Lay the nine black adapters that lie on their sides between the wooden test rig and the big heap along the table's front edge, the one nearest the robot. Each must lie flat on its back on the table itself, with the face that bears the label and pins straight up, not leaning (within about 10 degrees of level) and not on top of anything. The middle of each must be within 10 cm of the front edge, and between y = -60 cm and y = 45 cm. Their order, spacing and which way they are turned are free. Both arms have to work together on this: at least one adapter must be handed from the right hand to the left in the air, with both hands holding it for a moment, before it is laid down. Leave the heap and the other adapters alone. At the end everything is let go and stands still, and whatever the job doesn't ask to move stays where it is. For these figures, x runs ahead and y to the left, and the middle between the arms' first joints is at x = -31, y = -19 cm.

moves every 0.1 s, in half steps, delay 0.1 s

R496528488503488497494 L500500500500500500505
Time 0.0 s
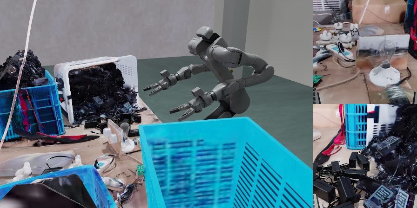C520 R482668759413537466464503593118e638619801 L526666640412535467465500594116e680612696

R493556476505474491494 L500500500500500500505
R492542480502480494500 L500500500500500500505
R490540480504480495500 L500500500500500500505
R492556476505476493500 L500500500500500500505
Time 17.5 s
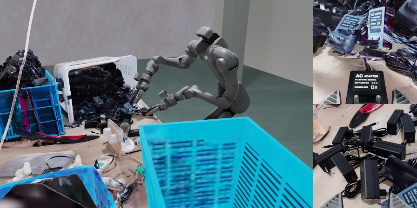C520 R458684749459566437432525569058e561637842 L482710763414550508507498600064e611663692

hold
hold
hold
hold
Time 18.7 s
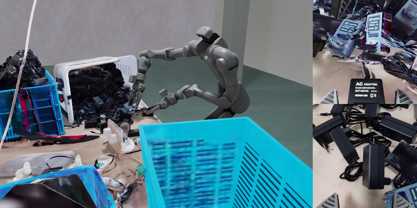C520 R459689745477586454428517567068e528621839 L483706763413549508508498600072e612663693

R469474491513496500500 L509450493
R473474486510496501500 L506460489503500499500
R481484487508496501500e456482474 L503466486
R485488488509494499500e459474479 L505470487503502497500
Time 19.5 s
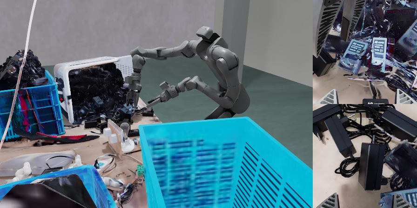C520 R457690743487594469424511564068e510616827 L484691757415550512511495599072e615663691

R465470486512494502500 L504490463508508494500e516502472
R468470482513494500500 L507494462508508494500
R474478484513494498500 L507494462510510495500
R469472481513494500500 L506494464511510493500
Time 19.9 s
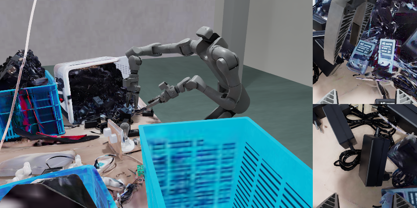C520 R455691743493598480422507562068e500606820 L484689749417552520516488598072e618663685

R476478479513494498500 L507494462509510493500
R479482480513494498500 L506492464510510495500
R480490478517490495500 L504490463510510495500
R483504477522488491500e457426400 L504492463508510494500
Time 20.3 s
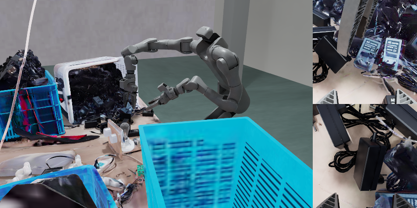C520 R454692742499600493419504559068e492595808 L485688740422554530521479595072e619664677

R474520476513492498500 L503490467508508494500
R477540475503496503500 L504490470508508496500
R496552494 L503490480507508498500
R506560500e498506489 L503492478508508496500
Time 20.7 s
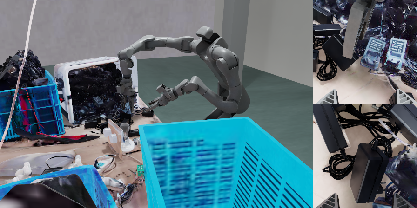C520 R450696739500600499417500556068e487591797 L485687733424555536525474593072e618663673

R504566501e500504489 L504492470508510494500
R493538491 L502490471508508496500e486498461
R496522494 L503490480507506498500e488496462
R502516501502498501460 L503496480503506497500
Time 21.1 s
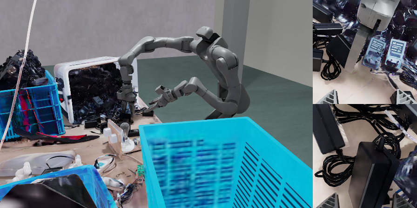C520 R450706738500600499417501556068e487592796 L485685728428554543528467590072e617663667

R503510503503500499460e496480492 L503498480503506497500
R501506503500500500460e496472494 L503496484505506498500
R498502499500498500460 L503498484506506496500
R502504501500498500460 L505498480506508496500e486486444
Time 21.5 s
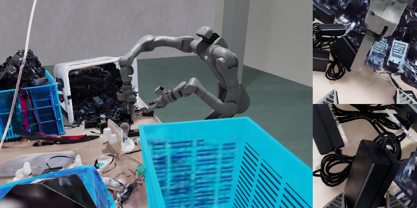C520 R450707738501600500417501556050e487589795 L485684723430554547531463588072e615662662

R501504503500500500460 L501500466504506495500
R519482490 L500498464504506495500
R533460478e498456499 L500496468506506496500
R534452476e499448497 L502500471503506497500
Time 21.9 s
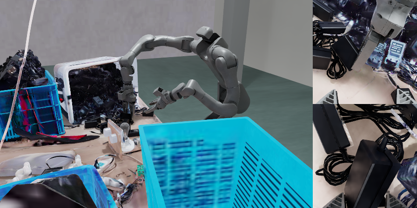C520 R453706737502600500418501557050e487587795 L486683718434554552533458585072e613659652

R523444466498494506490 L505498474506508496500e492474444
R532446464500492506490 L504496470506508496500e493468434
R531458473501494504490 L497498465503504497500
R518470472499484510490 L501494466506506496500
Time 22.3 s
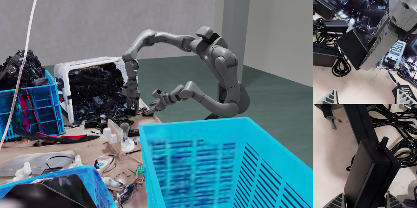C520 R461694731499600500416499554050e487578795 L486683711438553558535453581072e612653640

R516478467497472516490 L502492465508510494500e492454433
R516482461495466520490e503468503 L502494458508510494500e492442421
R515484458495466520490e504472501 L499494449508508496500
R515484458495466520490 L500494451508508494500
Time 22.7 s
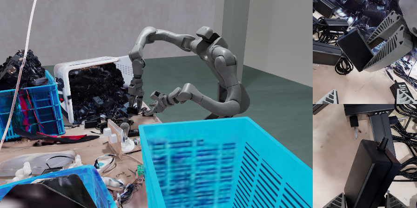C520 R464692725489599497408491538050e487574795 L487681705443551565538447576072e610647630

R516486459495466520490 L500494451508508494500
R517486457495464520490 L498490451508508494500e486430438
R515486458495464520490 L497494448506506494500e484422437
R516486459495466521490 L496492444506506496500
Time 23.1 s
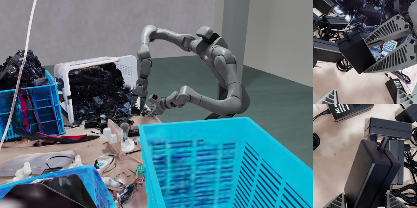C520 R466690718477597491404478514050e488572795 L487680697450548572540440569072e608637620

R517486457495466521490 L497490448508508496500
R519486458495464520490 L496492450506508494500
R518486460495466520490 L494490449506506494500
R520488460495466520490 L494488449508506496500e471448473
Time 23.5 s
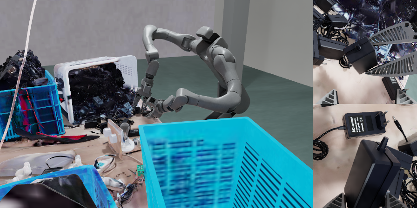C520 R469687710464591479408462490050e488571795 L488678687457545578542433561072e603625613

R520490462498464518490e499514497 L495490447508508496500e469448474
R520490462498464518490e497516497 L490486444505506498500
R525496466498466518490 L489484447505504498500
R526496469498468518490 L493488459507504498500
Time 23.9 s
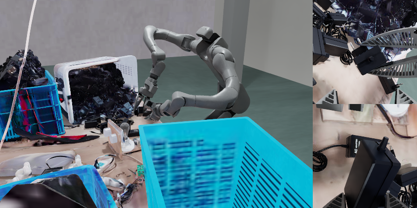C520 R470684702458585469419450471050e487572794 L488677680463541583543428555072e598619610

R523496472498470516490 L491488465505504498500
R516496478499478510490 L493490476
R515496482499482508490 L493490483502502501500
R513494481499484508490 L498496487
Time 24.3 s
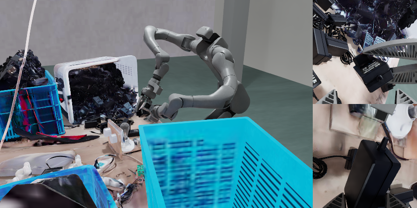C520 R473683697456580460431441458050e487572794 L488676674466539585543426551072e593616609

R512496483498486506490 L496496488e489480494
R509498486498486506490e501504504 L497496490501500498500e489480494
R510498489498488506490 L494492487
R508500496501494503490 L496490492
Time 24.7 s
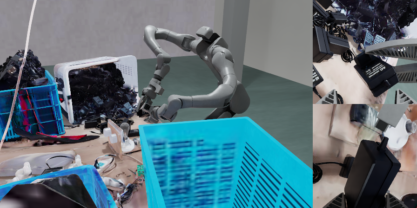C520 R474682694456577454438437453050e487571793 L488676673467539586543425550072e591614608

R508502496501494503490 L500496494502502501500
R507500492501490504490 L501496492
R508498490498490506490 L497496490503500499500
R507498492499494504490 L498496495
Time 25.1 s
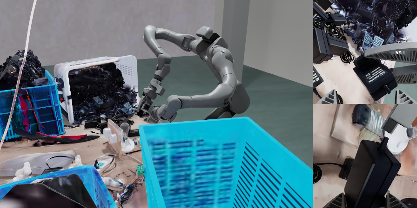C520 R475682693456576453442436450050e487571793 L488675671467538587543424549072e590613608

R506500496 L497498497e495488496
R505500498 Le497488497
L496492494
L497494497
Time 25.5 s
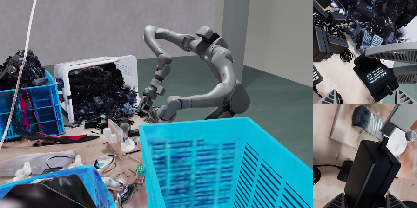C520 R475681692456576452444435449050e487571793 L488676671468537587543424548072e589612608

L496494499
L496494501
L498496499
L498496499
L497494501
L497494501
L498496499
L498496499
L497494501
L497494501
R487500514503494510490 L495494520505490493500
R474498531508488520490 L492492540508480484500
